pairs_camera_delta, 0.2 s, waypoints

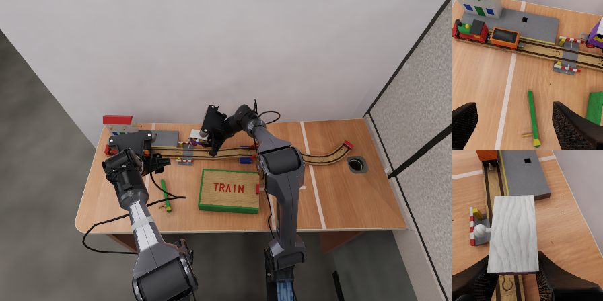R -71 -39 997, -63 27 73, 22 -84 49, 34. L -241 45 808, -10 5 99, 98 -17 10, 71. Camera 921, 0 -50 -86

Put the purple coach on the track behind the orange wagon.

R: position x=-67 y=+6 z=-5 rotation rx=+0.5 ry=-2.6 rz=-4.4 grip=-13 | L: position x=+0 y=+0 z=+0 rotation rx=+0.0 ry=+0.0 rz=+0.1 grip=+1
